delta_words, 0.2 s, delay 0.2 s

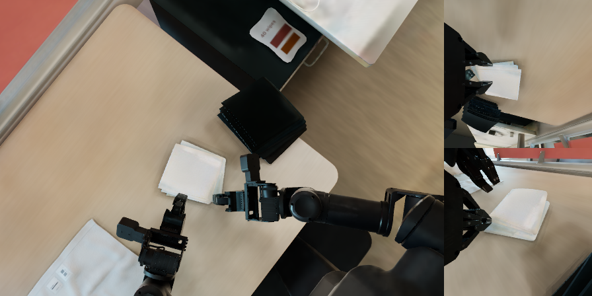R -8 1102 -94, -64 77 -3, 77 64 3, 0. L -111 1057 -101, 15 82 56, 22 -58 79, 36. Camera 1137, 1 100 5, 100 -1 0

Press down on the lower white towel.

R left 1 down 11 near 1 tipaway 0 L right 0 tipaway 0 close 1
